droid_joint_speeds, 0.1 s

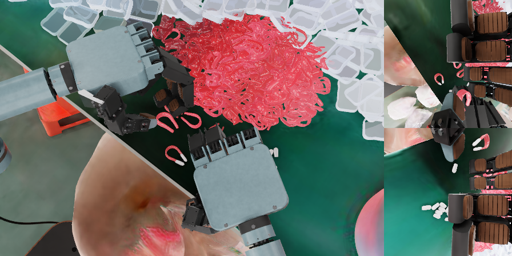R joints 149 -76 -19 51 -117 -42 -3, 460 -56 26, 17 3 -99, -82 -55 -16, 27, tips -71 -77 104, -74 -111 111, -52 -124 110, -14 -82 62, 5 -92 53. L joints -83 -117 -95 84 -86 -35 -83, 465 42 100, -16 -44 -88, 98 -17 -10, 17, tips -69 82 99, -72 115 108, -44 111 100, -12 82 61, 8 92 52. Camera 287 -141 756, 27 20 -94, 62 -79 1

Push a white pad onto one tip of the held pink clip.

[0.00, 0.00, 0.00, 0.00, 0.00, 0.00, 0.00, 0.80, 0.000, 0.000, 0.000, 0.000, 0.000, 0.000, 0.000, 0.000, 0.000, 0.000, 0.000, 0.000, 0.000, 0.000, 0.000, -0.09, -0.10, -0.16, 0.03, 0.74, -0.10, -0.90, 0.90, 0.000, 0.000, 0.000, 0.000, 0.000, 0.000, 0.000, 0.000, 0.000, 0.000, 0.000, 0.000, 0.000, 0.000, 0.000]
